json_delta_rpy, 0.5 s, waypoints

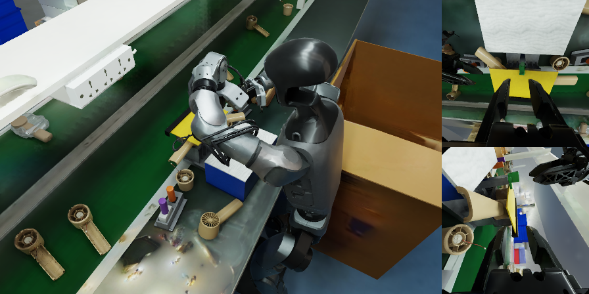R 290 -145 157, 43 90 -7, 17 0 99, 32. L 263 -21 207, 2 -8 -100, 6 100 -8, 30. Camera -78 568 801, 33 -59 -74, -87 -48 0

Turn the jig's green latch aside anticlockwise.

{"right": {"position": {"x": -0.3, "y": 0.3, "z": -0.3}, "rotation": {"roll": -0.1, "pitch": 0.1, "yaw": 0.1}, "grip": 0.38}, "left": {"position": {"x": -2.4, "y": 1.7, "z": 3.1}, "rotation": {"roll": 3.9, "pitch": 1.6, "yaw": 1.0}, "grip": 0.36}}
